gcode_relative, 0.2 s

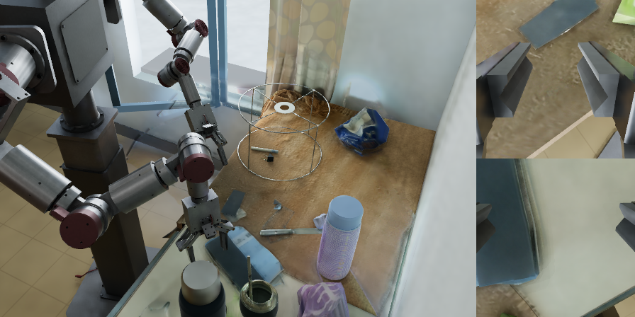R 432 -324 79, 9 -9 -99, -78 -62 -1, 82. L 373 39 83, 48 -56 -67, -75 -66 1, 34. Camera 650 -1019 1041, -15 75 -65, 98 19 0

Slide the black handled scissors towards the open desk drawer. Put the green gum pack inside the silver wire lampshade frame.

T1 G91 G1 X13.0 Y-47.0 Z3.1 A-2.1 B-1.1 C4.6 S82.6
T2 G91 G1 X-16.4 Y-48.2 Z-0.4 A-0.2 B-0.4 C-11.7 S34.0
